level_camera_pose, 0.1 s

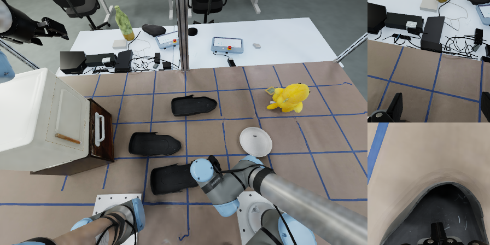R 41 773 35, 0 100 0, 41 0 -91, 3. L -472 270 453, -17 74 65, 97 0 25, 88. Camera 798, -5 91 41, 100 5 0
R510693259500600500541500409003 L382568363483574565597500525088

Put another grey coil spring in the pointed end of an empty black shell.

R510693259500600500541500409024 L382567363483574565597500525088
